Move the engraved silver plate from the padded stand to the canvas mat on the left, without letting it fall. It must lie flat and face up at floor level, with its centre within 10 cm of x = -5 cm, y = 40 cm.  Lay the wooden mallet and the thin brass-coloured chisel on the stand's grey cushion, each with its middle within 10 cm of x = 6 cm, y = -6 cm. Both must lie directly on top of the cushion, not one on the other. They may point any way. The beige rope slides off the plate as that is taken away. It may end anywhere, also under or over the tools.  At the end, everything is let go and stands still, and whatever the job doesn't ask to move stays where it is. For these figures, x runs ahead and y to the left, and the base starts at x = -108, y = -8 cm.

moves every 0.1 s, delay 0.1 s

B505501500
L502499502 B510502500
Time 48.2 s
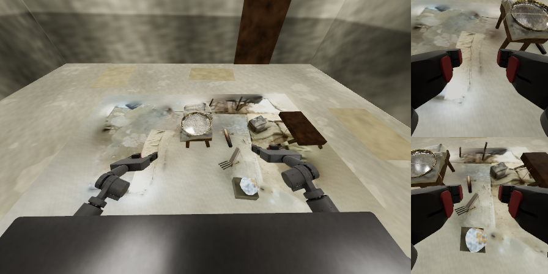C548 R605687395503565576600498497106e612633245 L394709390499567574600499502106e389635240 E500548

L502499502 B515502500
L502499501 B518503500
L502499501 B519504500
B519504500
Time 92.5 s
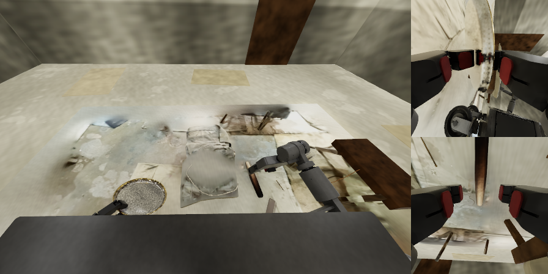C548 R601717365496596526402501482106e615626270 L390711306553524581514403520002e362623223 E500548

R500503500 L495510492497500502499
R500503500 L494510491497500502499
R500504500 L494510492497499502499
R499503500 L496508494
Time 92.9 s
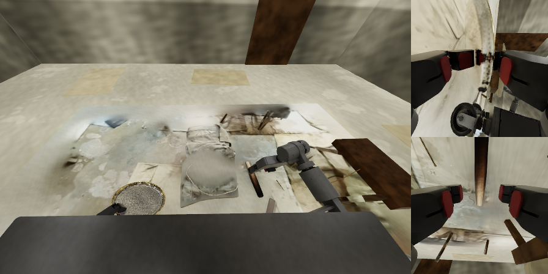C548 R601717365496596527402501482106e615626270 L388715302553529580517404524002e361622221 E500548

R500503500 L497509494497500502499
R500504500 L496512494496500503499
R500503500 L495513494496500503499
R500502499e499497496 L495510494496500503499
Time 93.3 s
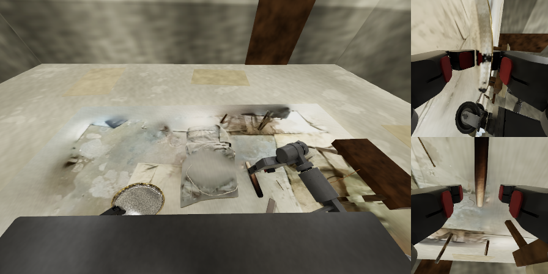C548 R601719365496596526402500483106e615626270 L386720300551535578520406528001e361622221 E500548

R500503500e499499496 L496512493496500503499
R499503500 L496512493496500503499
R500502501 L496511494495500503499
R500502500 L496511494495500503499
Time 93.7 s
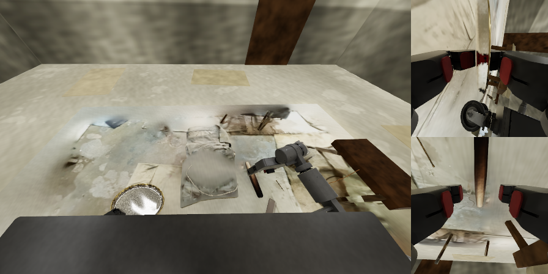C548 R601721365496596527401500483106e615625269 L384726297550541576523409534001e361621222 E500548

R499501500 L496510494495500503499e502489497
R499504500 L496513495495500504499e503489498
R499503500 L497513495494499504499
R500503500501500501500 L497513496494499504499
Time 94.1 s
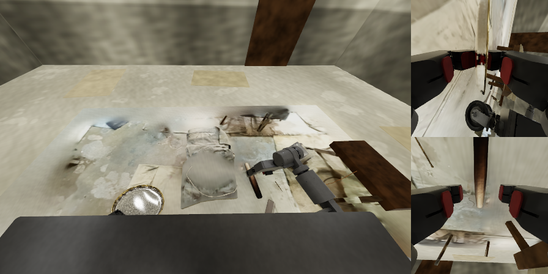C548 R603729365496596527401500484106e615627267 L383737296548549573529413540001e362623224 E500548

R500502500 L496512496494500504499
R499503500e496490499 L497509496495500504499e502490502
R499502500 L498509497495500504499e505488500
R499505500 L500513495494501504499e500490508
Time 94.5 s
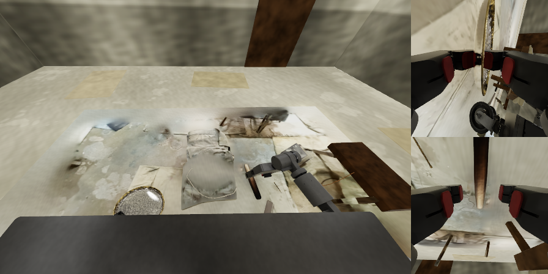C548 R606737366495596527401500484106e618630267 L386748295545556569532417546002e365624230 E500548

R499504500 L498512496494500504499e480483540
R500506501 L497512499494500504499e481486542
R500508500 L494508501496499503499
R500510500 L496506500498499502499
